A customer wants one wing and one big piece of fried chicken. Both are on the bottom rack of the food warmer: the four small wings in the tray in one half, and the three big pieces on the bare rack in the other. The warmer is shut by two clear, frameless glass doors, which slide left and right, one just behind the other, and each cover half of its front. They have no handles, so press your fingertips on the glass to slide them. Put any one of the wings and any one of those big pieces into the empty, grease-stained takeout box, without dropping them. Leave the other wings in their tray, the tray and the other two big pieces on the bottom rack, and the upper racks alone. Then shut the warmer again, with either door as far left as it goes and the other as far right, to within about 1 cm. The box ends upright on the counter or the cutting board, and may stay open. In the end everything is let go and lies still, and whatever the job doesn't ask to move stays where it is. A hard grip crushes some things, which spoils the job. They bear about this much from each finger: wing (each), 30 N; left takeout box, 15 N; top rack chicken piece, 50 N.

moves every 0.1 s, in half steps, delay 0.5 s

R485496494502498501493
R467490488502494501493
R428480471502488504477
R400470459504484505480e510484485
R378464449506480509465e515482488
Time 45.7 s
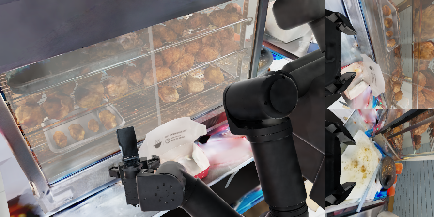C538 R656668514434558547559501581107e691646405 L472670402486558581598498518107e556655331

R372464442505476506476
R368464437504480508466
R367462436505486511478
R366464433507496514470e498498492
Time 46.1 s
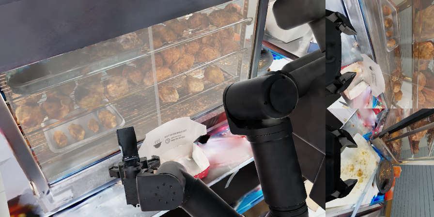C538 R643664509429555544553501585085e691646404 L472670402486558581598498518107e556655331

R367466429506502516481e564454524
R369472418504500515473
R370478414505500511482e631408695
R355482411504500512478e553480717
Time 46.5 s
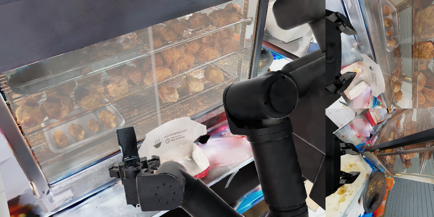C538 R618657498422550537543500590045e694644404 L472670402486558581598498518107e556655331

R342482409504500515486e462562692
R354484430507496514495e411596635
R368484456509494516500e391598586
R406482485505494513500
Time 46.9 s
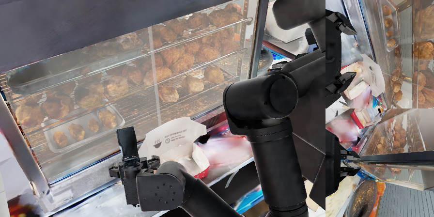C538 R594650489419538544548499588014e701640415 L472670402486558581598498518107e556655331

R447488507504498508500
R474492516
R484498516
R490498515
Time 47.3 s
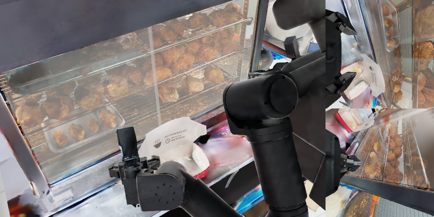C538 R569648477416529546549500587000e698646439 L472670402486558581598498518107e556655331

R492500516e493500522
R490498518e493500524
R492498526
R492498526
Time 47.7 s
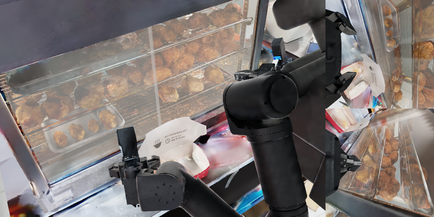C538 R562647479415526546548500588000e688653444 L472670402486558581598498518107e556655331

R489498524504506501500
R479498517504508501500
R472498513506508499500
R454498503506508499500
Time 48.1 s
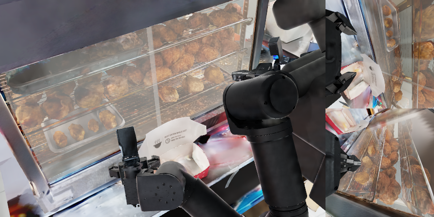C538 R560647478413527542545502590000e686654447 L472670402486558581598498518107e556655331

R441498494506506499500
R428498485504506501500
R422498483504506501500
R419498481504506501500
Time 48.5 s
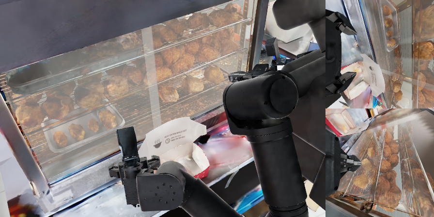C538 R555647475413527541543502590000e679657448 L472670402486558581598498518107e556655331

R419498481506506499500
R420498482506506499500
R420498482504506501500
R421498480504508501500
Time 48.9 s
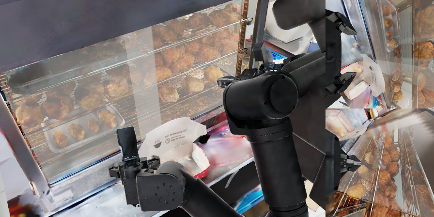C538 R542647467413527540542503590000e664663447 L472670402486558581598498518107e556655331

R421498480506508499500e417492504
R426498484506506499500e424488512
R430498486506504499500
R445498496504506501500
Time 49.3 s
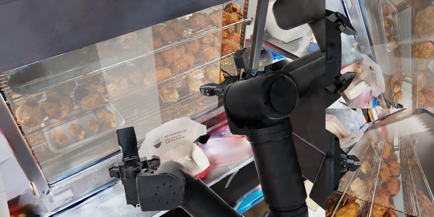C538 R525647457412527539541503591000e646665445 L472670402486558581598498518107e556655331

R457498502504508501500
R471498511506506499500
R477498516507504500500
R489498524506506502500
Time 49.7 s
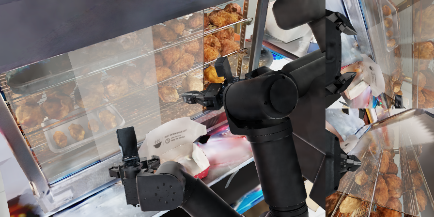C538 R510647448412527538540502592000e632664445 L472670402486558581598498518107e556655331

R498498528504508501500e495492518
R501498530503508499500
R501498530504508501500
R500498529504508501500
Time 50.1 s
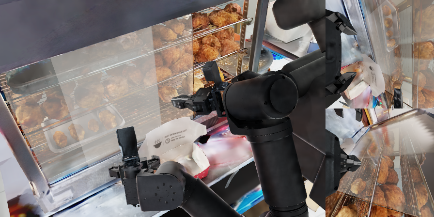C538 R504647444411527537539502592000e625661450 L472670402486558581598498518107e556655331

R500498529504508501500
R500498529504508501500
R501498530504508501500
R501498530503508499500
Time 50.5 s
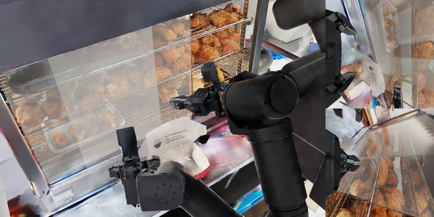C538 R503647443411527537539502592000e624660452 L472670402486558581598498518107e556655331

R501498530503508499500
R501498530504508501500
R501498530504508501500
R501498530504508501500
R513498509503508499500
R525498488503508499500
R535500495502508501514
R539506503498506499508e526504515
R568508532498514496523e547506520
R592504546501516496518
